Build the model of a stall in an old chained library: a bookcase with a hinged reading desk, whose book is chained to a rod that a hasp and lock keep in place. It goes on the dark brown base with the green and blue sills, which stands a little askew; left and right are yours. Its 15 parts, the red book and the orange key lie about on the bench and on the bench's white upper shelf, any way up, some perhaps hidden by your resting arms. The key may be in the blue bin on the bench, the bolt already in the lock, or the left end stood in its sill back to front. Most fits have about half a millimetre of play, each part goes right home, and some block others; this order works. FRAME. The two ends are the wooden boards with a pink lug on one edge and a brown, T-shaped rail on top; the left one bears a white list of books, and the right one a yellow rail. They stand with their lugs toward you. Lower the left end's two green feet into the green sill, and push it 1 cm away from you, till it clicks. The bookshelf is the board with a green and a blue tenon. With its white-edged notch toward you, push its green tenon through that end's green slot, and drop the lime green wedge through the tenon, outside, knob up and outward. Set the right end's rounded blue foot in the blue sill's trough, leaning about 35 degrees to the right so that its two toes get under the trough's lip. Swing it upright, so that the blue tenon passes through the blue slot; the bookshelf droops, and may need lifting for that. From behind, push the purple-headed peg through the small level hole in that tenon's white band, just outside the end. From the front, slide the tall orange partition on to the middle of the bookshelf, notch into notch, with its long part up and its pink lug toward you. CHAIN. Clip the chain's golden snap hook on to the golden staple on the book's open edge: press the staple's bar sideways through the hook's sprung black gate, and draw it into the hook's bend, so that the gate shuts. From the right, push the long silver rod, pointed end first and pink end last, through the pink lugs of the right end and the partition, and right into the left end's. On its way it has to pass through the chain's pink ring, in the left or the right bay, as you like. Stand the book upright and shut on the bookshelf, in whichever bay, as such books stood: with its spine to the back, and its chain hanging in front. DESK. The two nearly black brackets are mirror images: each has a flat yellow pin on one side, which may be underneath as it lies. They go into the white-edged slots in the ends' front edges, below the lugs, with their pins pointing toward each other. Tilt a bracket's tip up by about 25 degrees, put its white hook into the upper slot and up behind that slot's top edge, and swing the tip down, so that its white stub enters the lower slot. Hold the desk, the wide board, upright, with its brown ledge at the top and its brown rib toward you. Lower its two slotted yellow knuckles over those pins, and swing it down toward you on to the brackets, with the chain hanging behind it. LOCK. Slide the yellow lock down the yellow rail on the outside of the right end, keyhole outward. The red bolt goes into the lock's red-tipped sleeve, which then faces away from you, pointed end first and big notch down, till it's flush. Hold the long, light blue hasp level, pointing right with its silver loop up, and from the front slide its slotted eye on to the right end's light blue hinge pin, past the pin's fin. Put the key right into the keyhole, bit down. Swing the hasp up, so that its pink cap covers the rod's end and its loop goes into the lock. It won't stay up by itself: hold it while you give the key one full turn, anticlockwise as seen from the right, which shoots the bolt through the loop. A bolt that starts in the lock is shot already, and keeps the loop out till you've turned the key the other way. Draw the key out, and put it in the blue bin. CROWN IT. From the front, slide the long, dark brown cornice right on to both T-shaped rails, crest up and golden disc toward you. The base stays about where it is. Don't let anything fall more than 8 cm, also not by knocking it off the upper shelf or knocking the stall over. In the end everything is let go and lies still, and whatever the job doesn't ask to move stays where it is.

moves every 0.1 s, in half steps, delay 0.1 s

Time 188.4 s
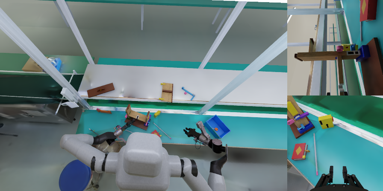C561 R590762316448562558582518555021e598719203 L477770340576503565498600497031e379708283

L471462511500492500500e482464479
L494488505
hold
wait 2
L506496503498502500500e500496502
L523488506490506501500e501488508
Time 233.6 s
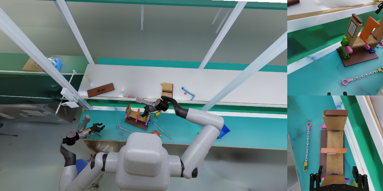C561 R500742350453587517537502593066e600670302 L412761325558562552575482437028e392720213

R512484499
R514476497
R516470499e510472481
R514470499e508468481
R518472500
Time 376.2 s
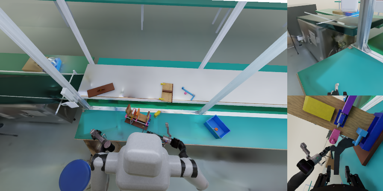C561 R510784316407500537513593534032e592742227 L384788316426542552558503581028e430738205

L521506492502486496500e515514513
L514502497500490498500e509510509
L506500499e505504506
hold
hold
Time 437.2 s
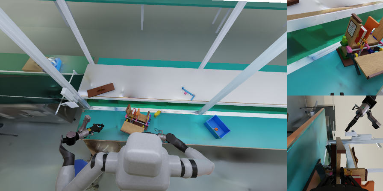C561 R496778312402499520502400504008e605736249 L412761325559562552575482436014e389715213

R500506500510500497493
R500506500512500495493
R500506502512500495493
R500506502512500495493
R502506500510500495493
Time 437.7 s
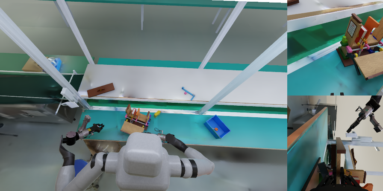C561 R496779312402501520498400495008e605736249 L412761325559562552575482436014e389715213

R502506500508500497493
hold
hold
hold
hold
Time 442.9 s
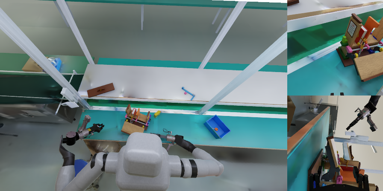C561 R516780310402501520497400491069e613726248 L412761325559562552575482436014e389715213

R508502499
R508502499
R506500499
R506500499
R508500499
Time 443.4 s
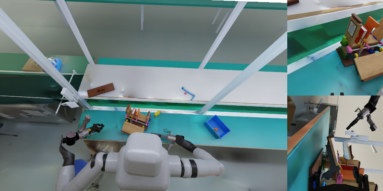C561 R518780310402501520497400491069e613725248 L412761325559562552575482436014e389715213

R508500499
R508500499
R506500499
R506502499
R506500499
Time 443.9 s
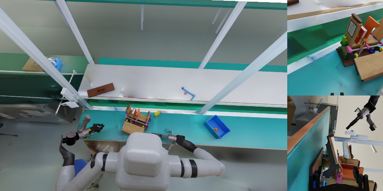C561 R519780310402501520497400491069e614725248 L412761325559562552575482436014e389715213

R504500500
hold
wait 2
R500498504498502500500e500500498
R499496516498508502500e498502496
R497490530496514504500e495506494
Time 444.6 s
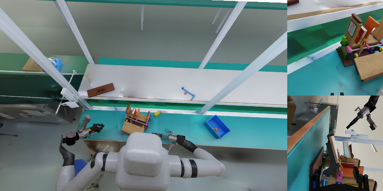C561 R520780311402501521497400491069e614725247 L412761325559562552575482436014e389715213

R496486547494520505500e493508491
R497482560493528507500e493510487
R502480568489532509500e490512483
R508482572483534510500e488514479
R517484575479538512500e488514477
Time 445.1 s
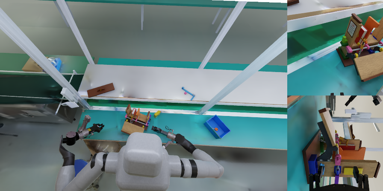C561 R521776326410499544501400500069e612727244 L412761325559562552575482436014e389715213

R524486572475540514500e488514475
R530494566469538515500e485514471
R535500559465536517500e485514469
R538506547462534521500e485512467
R539510535458532524500e485510467
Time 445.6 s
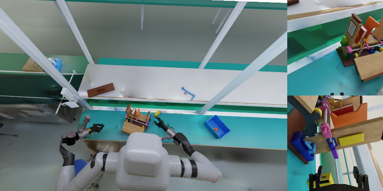C561 R529775344431506572518405525069e609730238 L412761325559562552575482436014e389715213

R534514521458528524500e485508465
R527514510458522526500e483508465
R520514498458518530500e483506465
R515508491460514530500e485504467
R507506483464510529500e485502469
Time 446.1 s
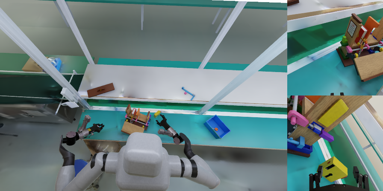C561 R537779348444522580547429553069e605732230 L412761325559562552575482436014e389715213

R502498482468508529500e485502471
R496496478472504527500e488502473
R494492480478502524500e488500477
R494492482484502519500e490500481
R495492486489502515500e493500487
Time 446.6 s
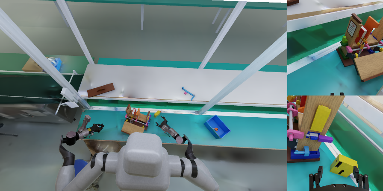C561 R537778343441529576564458565069e602732223 L412761325559562552575482436014e389715213

R495494490493500509500e495500492
R498498496e498500496
hold
hold
hold
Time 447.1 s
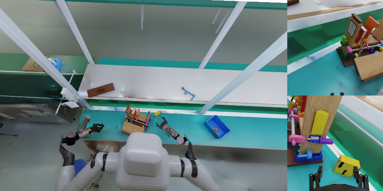C561 R537778342440529575566464567069e600733222 L412761325559562552575482436014e389715213

hold
R507510509496502500500e492510503
R523534532484508499500e471532511
R537556557470514501500e444558525
R534560567462518507500e425572541
R518548563461518515500e420568551
R496530547466512523500e428554550
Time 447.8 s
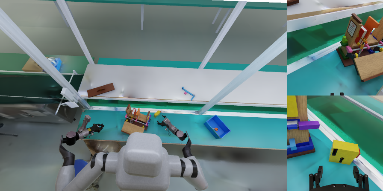C561 R542791351445546570572484567069e590743227 L412761325559562552575482436014e389715213

R489510531480508520500e451534536
R496500518493504509500e479514518
R499498508
hold
hold
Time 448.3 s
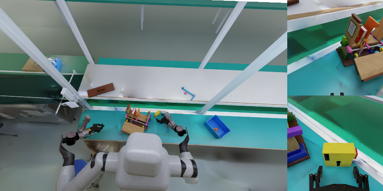C561 R541794356443550566576501565069e581750234 L412761325559562552575482436014e389715213

hold
R497504506
R493508511
R487508511
R487508509
R489506509
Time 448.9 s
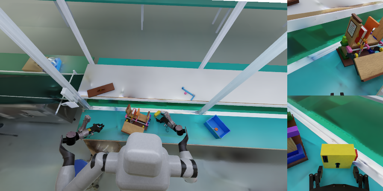C561 R540795358444550566576501565069e580751235 L412761325559562552575482436014e389715213

R491506509
R493504507
R493504507
R493504507
R493504507
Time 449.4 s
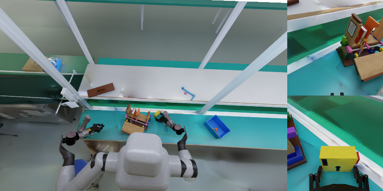C561 R539797360444550566576501565069e579751237 L412761325559562552575482436014e389715213

R492504505
R492504505
R492504505
R494502505
R494502503
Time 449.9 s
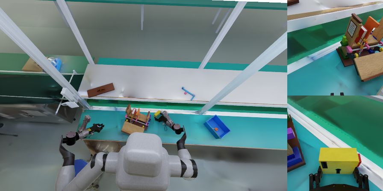C561 R537798361444550566576501565069e578752239 L412761325559562552575482436014e389715213

R494504505
R494504505
R494502505
R492502503
R492502503
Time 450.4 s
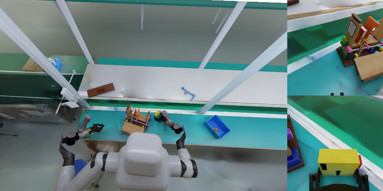C561 R537798362444550566576501565069e578752240 L412761325559562552575482436014e389715213

R494504505
R494504505
R496502502
hold
hold
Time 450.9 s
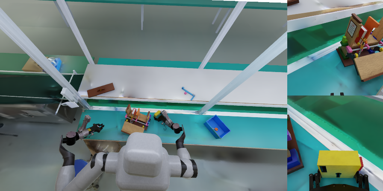C561 R536799363444550566576501565069e577752241 L412761325559562552575482436014e389715213

hold
R498500500500500498460
R498500500500500498460
R498500498500500500460
R500500498500500500460
R500500500500500500460
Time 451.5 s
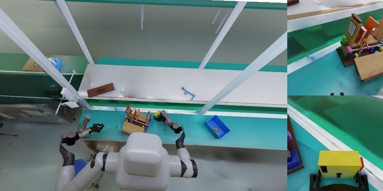C561 R536799363444550566576500565066e578752241 L412761325559562552575482436014e389715213

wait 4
R498476500502496500490e510496503
R490416497504482502490e541486510
R476344482506464503490e574470524
R462302455510450501490e593454532
R449306418508444497490e595444530
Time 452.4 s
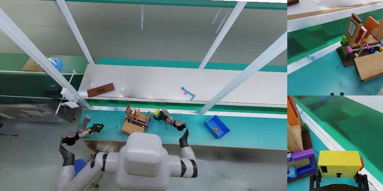C561 R531778358431548554563502578066e587748243 L412761325559562552575482436014e389715213

R451348402502448496490e578446525
R470408426501466494490e550462518
R492462473502488496490e521482506
R500488496
R502496502
